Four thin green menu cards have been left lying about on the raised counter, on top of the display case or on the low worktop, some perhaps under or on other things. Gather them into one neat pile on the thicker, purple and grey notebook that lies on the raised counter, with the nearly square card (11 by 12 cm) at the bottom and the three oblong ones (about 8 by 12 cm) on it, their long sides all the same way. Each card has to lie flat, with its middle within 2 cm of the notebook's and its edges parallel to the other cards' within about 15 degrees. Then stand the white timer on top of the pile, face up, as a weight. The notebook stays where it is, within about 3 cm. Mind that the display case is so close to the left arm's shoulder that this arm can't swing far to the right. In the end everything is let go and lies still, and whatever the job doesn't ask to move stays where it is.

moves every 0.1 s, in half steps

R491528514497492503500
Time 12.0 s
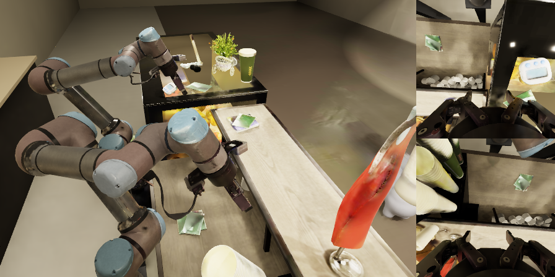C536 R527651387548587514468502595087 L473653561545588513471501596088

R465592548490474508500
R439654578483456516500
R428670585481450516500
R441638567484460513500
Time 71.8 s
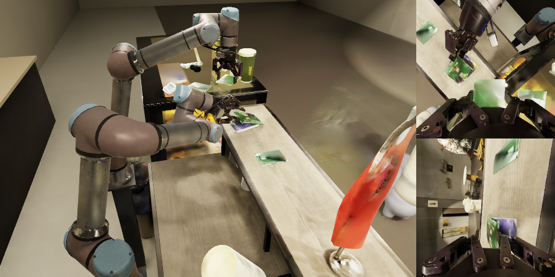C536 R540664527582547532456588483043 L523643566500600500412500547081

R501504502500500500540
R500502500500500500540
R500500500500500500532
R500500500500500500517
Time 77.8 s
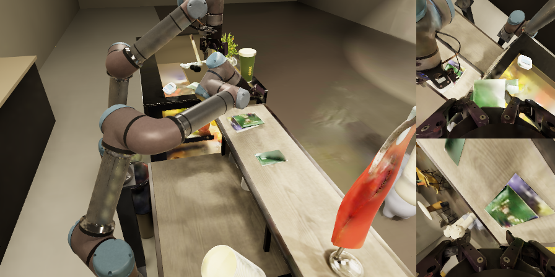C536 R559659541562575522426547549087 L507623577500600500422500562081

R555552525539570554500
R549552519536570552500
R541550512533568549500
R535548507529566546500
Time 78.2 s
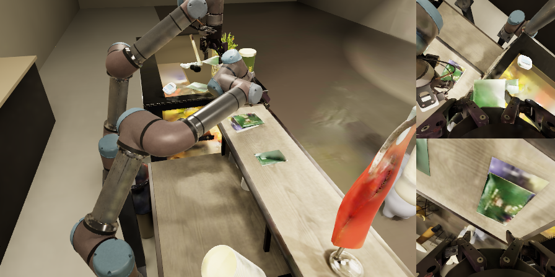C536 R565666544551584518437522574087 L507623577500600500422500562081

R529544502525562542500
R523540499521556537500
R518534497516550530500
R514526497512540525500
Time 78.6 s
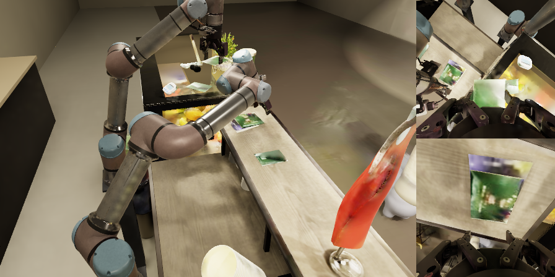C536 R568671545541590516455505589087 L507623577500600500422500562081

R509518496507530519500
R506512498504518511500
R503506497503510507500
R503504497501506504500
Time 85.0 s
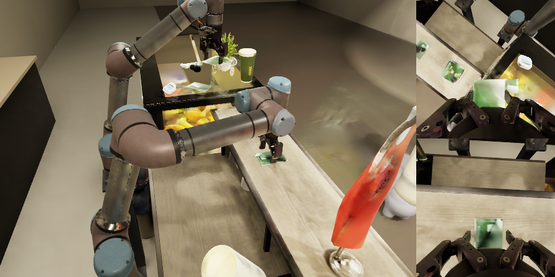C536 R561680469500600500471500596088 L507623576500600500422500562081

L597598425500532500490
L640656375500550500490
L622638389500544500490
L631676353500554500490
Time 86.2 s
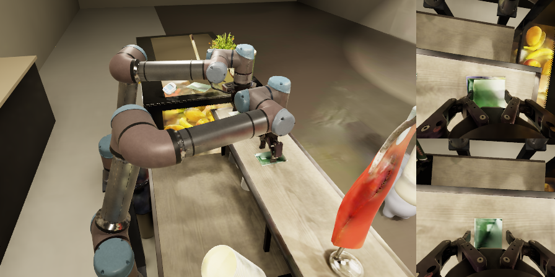C536 R560680469500600500471500596088 L538673534500600500463500593081

L504518483
L501508493
L500504496
hold
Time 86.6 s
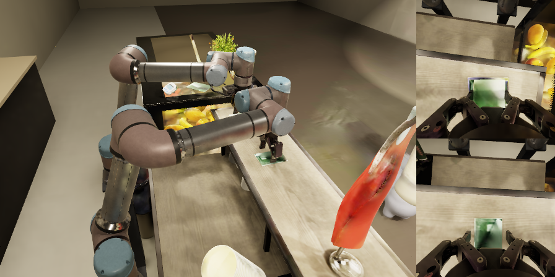C536 R560680469500600500471500596088 L538674533500600500464500593081

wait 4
L501510502
L503520501
L503524501
L501524502
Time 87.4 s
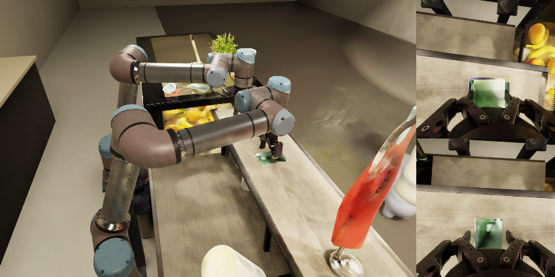C536 R561680469500600500471500596088 L539676533500600500465500593081

L501518502500500500514
L501512502500500500507
L501508502500500500507
L501504502500500500507
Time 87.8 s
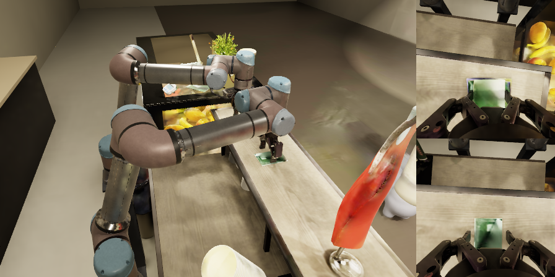C536 R561680469500600500471500596088 L539678533500600500465500593085

L501492502500500500506
L501478502
L491434514500492500500
L483392528500484500500
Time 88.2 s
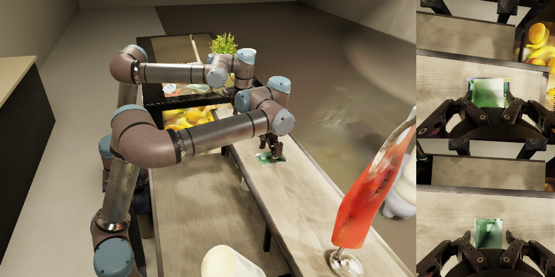C536 R561680469500600500471500596088 L538675533500600500464500593088

L483402526500484500500
L485422521500488500500
L490450513500492500500
L494472507
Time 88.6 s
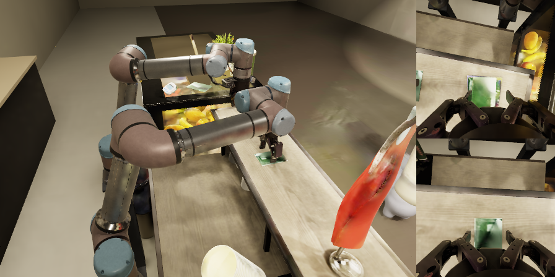C536 R561680469500600500471500596088 L537666536500600500459500591088

L497482503
L498488501
L498492501
L500496500
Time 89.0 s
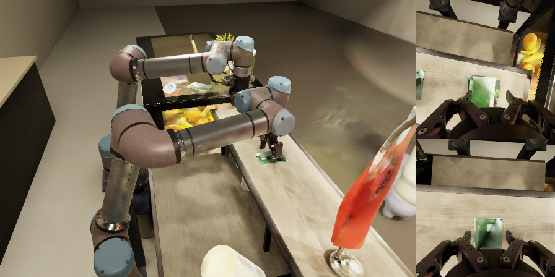C536 R561680469500600500471500596088 L536665536500600500458500591088

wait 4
L499502503
L496502510500492500500
L493502525500482500500
L486502540500468500500
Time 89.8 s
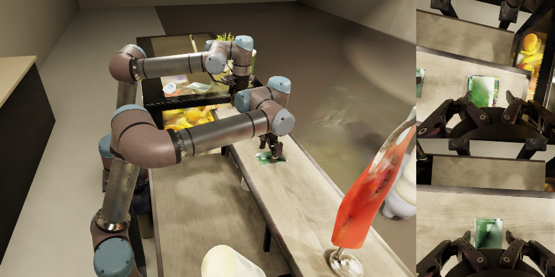C536 R561680469500600500471500596088 L536664538500600500455500589088

L478502558500454500500
L471502574500440500500
L464500588500428500500
L456500599500418500500
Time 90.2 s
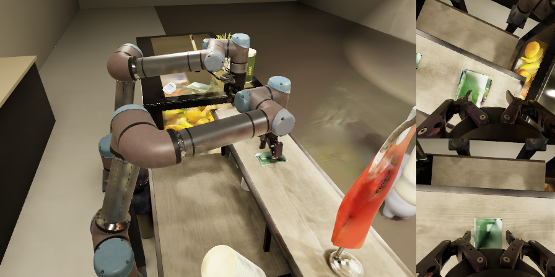C536 R561680469500600500471500596088 L533664546500600500436500577088

L449500611499408498500
L442502618499400498500
L433502624499392498500
L426502627499388498500
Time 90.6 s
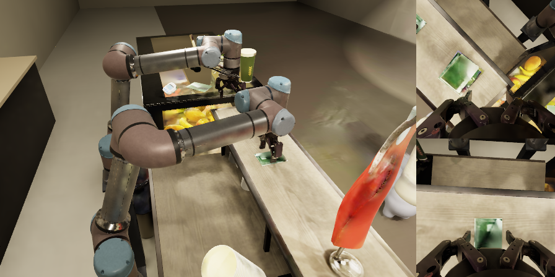C536 R561680469500600500471500596088 L527664559501600500411501546088

L420502629500384500500
L415502627498382501500
L412502624498382501500
L410504620497382499500
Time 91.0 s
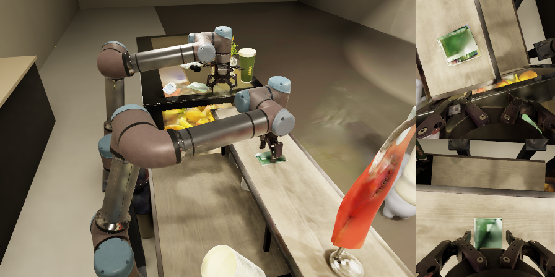C536 R561680469500600500471500596088 L517664575501600500400501499088

L409504612497384499500
L409504605499388498500
L411504596499394498500
L415504588499402498500
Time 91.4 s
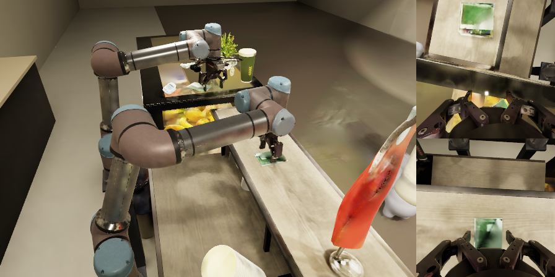C536 R561680469500600500471500596088 L506664588502600501412502453088

L421504577498412501500
L428504568498422501500
L438504555498434501500
L451504543498446501500
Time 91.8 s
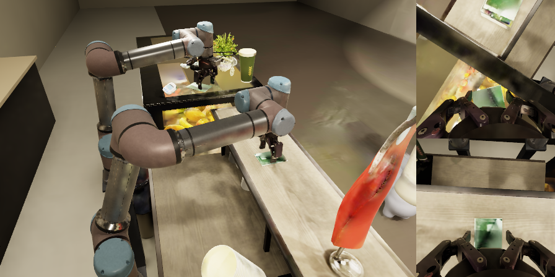C536 R561680469500600500471500596088 L498664596502600501432502427088

L462504530500460500500
L475504519500474500500
L485504510500486500500
L491504506500492500500
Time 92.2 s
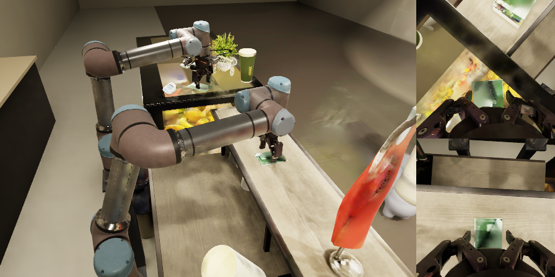C536 R561680469500600500471500596088 L494664599502600501442502419088

L497504503
hold
hold
hold
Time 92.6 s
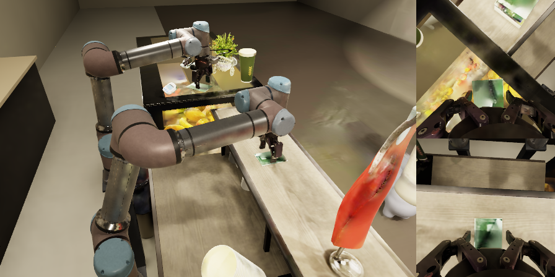C536 R561680469500600500471500596088 L494664599502600501443502418088

hold
L498502501
L496502501
L494502502
L495502504
L493500505
L493500505
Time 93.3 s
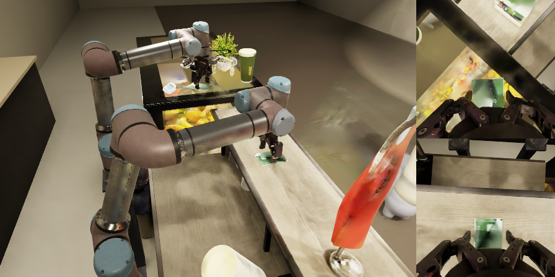C536 R561680469500600500471500596088 L493665600502600501443502418088

L493500505500498500500
L493500505
L493500503
L493500503
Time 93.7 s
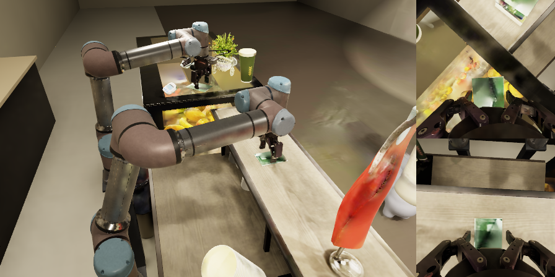C536 R561680469500600500471500596088 L492665600502600501444502417088

L493500503
L493500505500498500500
L493500505
L495500504
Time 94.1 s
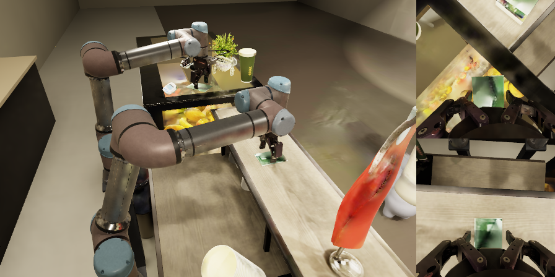C536 R561680469500600500471500596088 L492666601502600501444501417088

L495500504
L493500505500498500500
L493500505
L493500503
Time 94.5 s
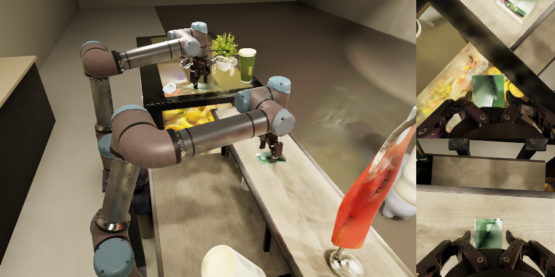C536 R561680469500600500471500596088 L491666601502600501445501416088

L493500503499498498500
L493498503
L493498503
L493498505500498500500
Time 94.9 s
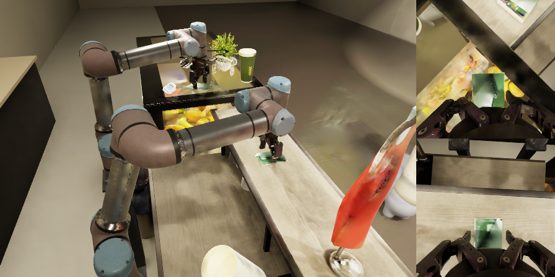C536 R561680469500600500471500596088 L490666602502600500446501416088

L495500504
L495500504
L493500505500498500500
L493500503
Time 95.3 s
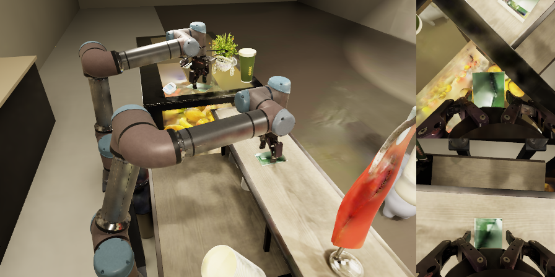C536 R561680469500600500471500596088 L489666602502600500446501416088

L493502503
L493500503
L493500505502498499500
L493500505
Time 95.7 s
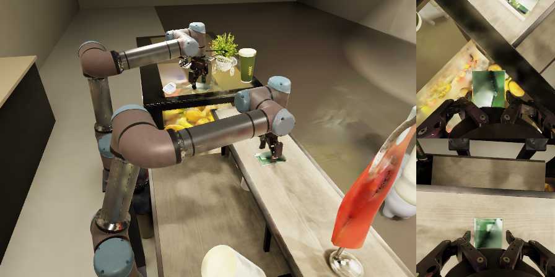C536 R561680469500600500471500596088 L489667603502600500447501415088

L493500505
L493500505500498500500
L493500505
L493500505
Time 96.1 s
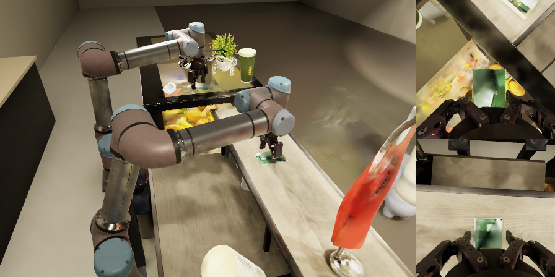C536 R561680469500600500471500596088 L488667604502600501448502415088

L493500503499498498500
L493500503
L493500503
L494500502500498500500
